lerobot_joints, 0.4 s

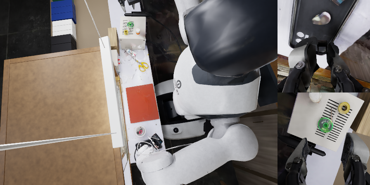R joints 72 -44 -129 -69 -91 -25 -78, 259 -588 298, -9 38 -92, 97 23 0, 57. L joints 153 81 -90 -108 69 -1 -1, 299 286 47, 1 0 -100, -51 86 0, 13. Camera 318 149 1094, -4 -24 -97, -99 16 0
{"right_j1.pos": 72.3, "right_j2.pos": -43.6, "right_j3.pos": -128.6, "right_j4.pos": -69.0, "right_j5.pos": -90.6, "right_j6.pos": -25.3, "right_j7.pos": -77.9, "right_grip.pos": 47, "left_j1.pos": 152.6, "left_j2.pos": 80.5, "left_j3.pos": -90.3, "left_j4.pos": -108.0, "left_j5.pos": 69.1, "left_j6.pos": -1.2, "left_j7.pos": -0.8, "left_grip.pos": 11}

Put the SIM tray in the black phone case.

{"right_j1.pos": 72.3, "right_j2.pos": -43.6, "right_j3.pos": -128.6, "right_j4.pos": -69.0, "right_j5.pos": -90.6, "right_j6.pos": -25.3, "right_j7.pos": -77.9, "right_grip.pos": 47, "left_j1.pos": 154.8, "left_j2.pos": 80.6, "left_j3.pos": -90.7, "left_j4.pos": -106.4, "left_j5.pos": 69.0, "left_j6.pos": -0.9, "left_j7.pos": -1.4, "left_grip.pos": 0}
